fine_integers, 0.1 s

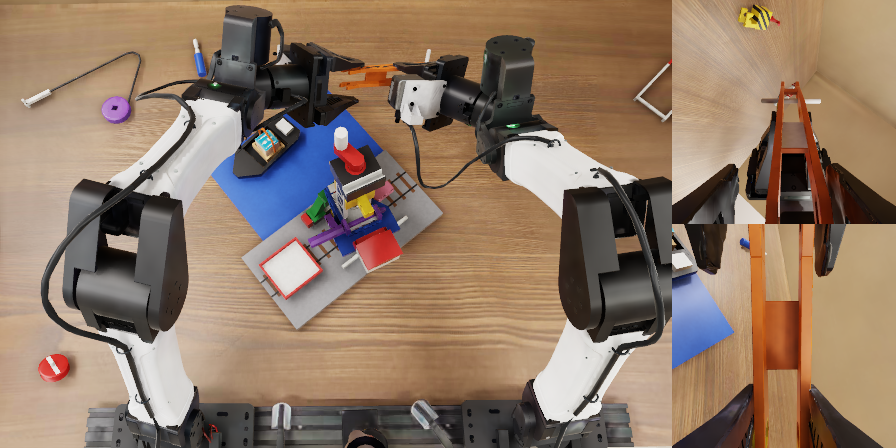R 500 -70 154, 59 72 -36, 64 -14 76, 28. L 477 2 178, 33 -84 -44, 64 -14 75, 47. Camera 29 21 890, 31 1 -95, -1 -100 -1
50026,-6992,15403,15587,20334,17571,2805,47674,231,17833,18014,9279,-1304,4730

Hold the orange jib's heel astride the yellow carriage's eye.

50029,-6992,15408,15586,20334,17572,0,48241,-583,17698,17990,9374,-1171,4676
